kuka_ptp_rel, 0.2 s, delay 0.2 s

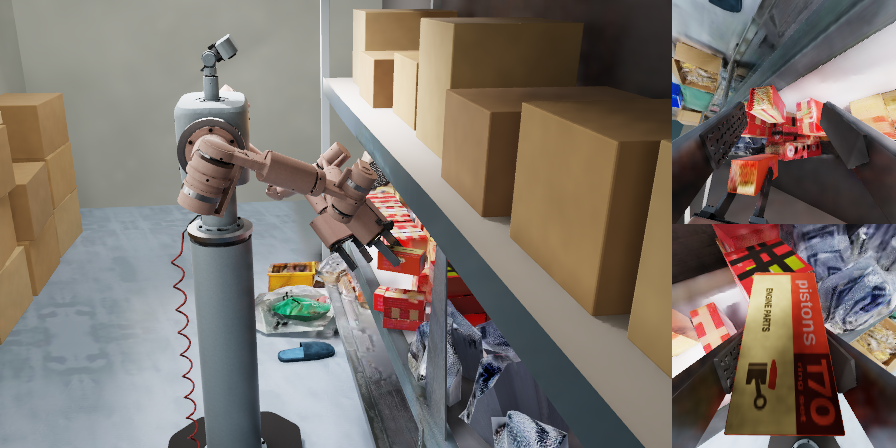R joints -25 104 11 -79 16 119 101, 491 -140 188, 63 -38 -68, -52 -86 1, 60. L joints 44 74 142 104 -37 -72 -17, 416 34 100, 50 -53 -68, 72 69 -1, 73. Camera 85 -1768 893, 13 93 -34, 99 -14 0

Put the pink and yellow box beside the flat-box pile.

R: PTP_REL {A1 -2.87, A2 1.32, A3 -1.39, A4 4.79, A5 -2.02, A6 -3.91, A7 0.80}
R: GRIP(18.2)
L: PTP_REL {A1 0.38, A2 0.82, A3 -1.06, A4 -0.05, A5 0.21, A6 -0.87, A7 0.56}
L: GRIP(71.9)
